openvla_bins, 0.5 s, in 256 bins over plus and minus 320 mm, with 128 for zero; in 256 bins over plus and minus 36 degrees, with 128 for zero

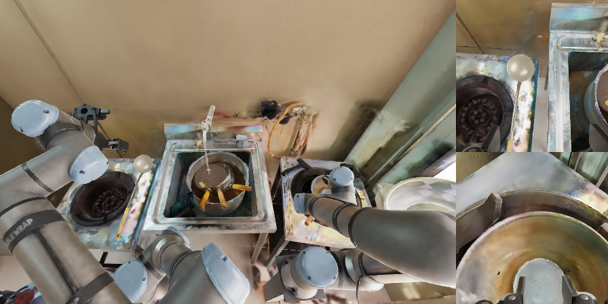R 541 187 983, 39 32 86, 63 59 -51, 40. L -413 -4 698, -5 22 97, 100 -5 7, 88. Camera 951, -1 -65 -76

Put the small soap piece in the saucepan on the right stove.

128 128 128 128 128 128 117 128 128 128 128 128 128 255
